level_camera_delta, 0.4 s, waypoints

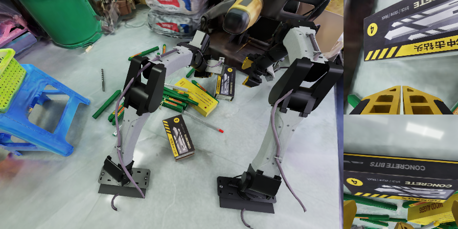R 326 517 488, -39 91 15, -20 7 -98, 94. L 171 528 525, 62 74 26, -25 51 -82, 0. Camera 618, -4 88 48, 100 5 0

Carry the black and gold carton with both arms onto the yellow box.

R503507505499504503500 L521494496501507496500
